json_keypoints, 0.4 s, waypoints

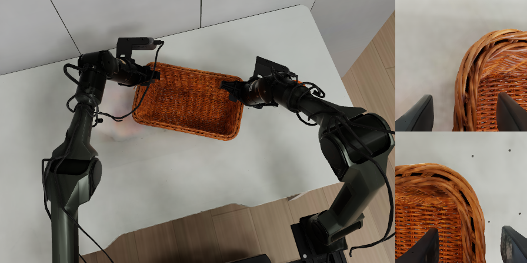R 396 -225 88, 38 13 -92, -46 -83 -30, 46. L 529 23 86, 19 -41 -89, -44 -85 29, 46. Camera 23 12 1013, 31 -9 -95, -28 -96 0
{"right": {"points": [350.9, -239.9, 198.2, 411.1, -197.2, 98.0, 380.9, -252.2, 78.0]}, "left": {"points": [506.7, 72.4, 193.0, 514.5, -4.4, 95.4, 543.7, 51.3, 76.1]}}

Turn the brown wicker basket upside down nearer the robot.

{"right": {"points": [351.3, -241.0, 198.0, 400.3, -216.5, 90.7, 390.9, -234.0, 84.5]}, "left": {"points": [506.5, 72.3, 194.1, 524.6, 14.8, 89.8, 533.5, 31.8, 83.9]}}
